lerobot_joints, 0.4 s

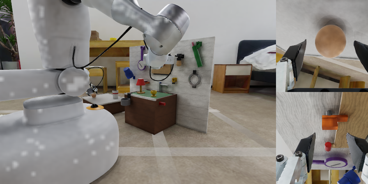R joints -26 40 -31 104 144 13 -10, 591 -48 468, 82 57 0, 0 0 -100, 41. L joints 46 -12 35 -88 42 28 24, 368 636 145, 48 48 -74, -85 45 -26, 66. Camera -212 -768 448, 62 76 -18, 77 -63 0
{"right_j1.pos": -25.8, "right_j2.pos": 39.8, "right_j3.pos": -31.5, "right_j4.pos": 104.5, "right_j5.pos": 144.4, "right_j6.pos": 13.4, "right_j7.pos": -10.1, "right_grip.pos": 43, "left_j1.pos": 46.1, "left_j2.pos": -11.6, "left_j3.pos": 35.4, "left_j4.pos": -87.5, "left_j5.pos": 42.0, "left_j6.pos": 27.7, "left_j7.pos": 23.8, "left_grip.pos": 69}

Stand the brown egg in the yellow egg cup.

{"right_j1.pos": -25.8, "right_j2.pos": 39.8, "right_j3.pos": -31.5, "right_j4.pos": 104.5, "right_j5.pos": 144.4, "right_j6.pos": 13.4, "right_j7.pos": -10.1, "right_grip.pos": 44, "left_j1.pos": 45.8, "left_j2.pos": -12.7, "left_j3.pos": 35.4, "left_j4.pos": -85.6, "left_j5.pos": 42.3, "left_j6.pos": 26.8, "left_j7.pos": 23.4, "left_grip.pos": 38}
